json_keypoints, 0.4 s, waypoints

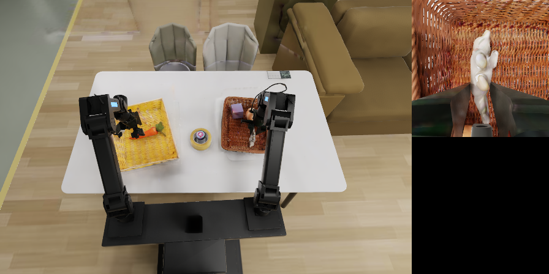R 401 -312 39, -18 14 -97, 16 98 11, 25. L 434 271 76, 9 -27 -96, -96 -29 -1, 65. Camera -145 -32 1052, 47 -2 -88, -5 -100 0
{"right": {"points": [422.5, -329.5, 156.2, 397.2, -334.6, 36.9, 404.5, -290.3, 42.0]}, "left": {"points": [422.8, 303.2, 190.9, 392.7, 258.6, 75.5, 474.4, 283.6, 76.1]}}

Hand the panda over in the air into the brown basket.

{"right": {"points": [422.9, -331.5, 157.8, 396.3, -344.8, 37.5, 406.2, -284.1, 44.5]}, "left": {"points": [425.8, 292.6, 153.0, 398.0, 248.5, 37.6, 475.1, 272.3, 38.2]}}
